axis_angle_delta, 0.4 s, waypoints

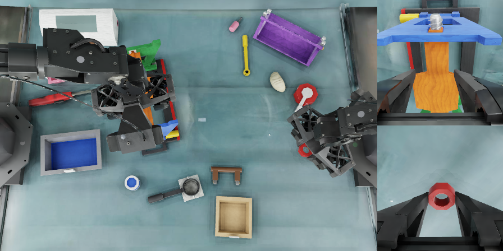R -12 -268 46, 0 0 -100, -83 -56 0, 29. L 58 97 129, 0 -5 -100, -20 98 -5, 47. Camera -155 2 783, 26 0 -97, 1 -100 0

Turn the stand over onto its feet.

right position: 0.0 0.0 0.0; rotation: 0.98 0.13 0.15 0.1; gripper: 0.0
left position: 0.4 0.3 -2.2; rotation: 0.27 0.75 0.60 0.8; gripper: 4.8
